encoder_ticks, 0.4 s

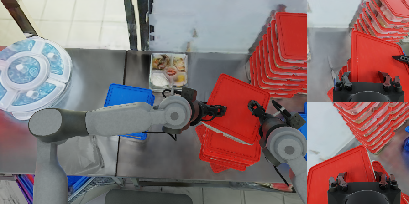R joints 37 4 -51 118 156 -13 70, 523 -386 358, 67 -5 -74, -50 -77 -40, 68. L joints -34 -79 55 -91 -150 16 -56, 518 -240 362, 45 -57 -69, -36 -82 45, 68. Camera 117 -35 1261, 41 3 -91, 7 -100 0
2465,2090,1463,3385,3824,1898,2845,68,1659,1147,2676,1013,344,2234,1411,68

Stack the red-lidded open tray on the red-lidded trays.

2465,2044,1465,3421,3834,1879,2812,63,1687,1110,2658,992,359,2216,1395,56
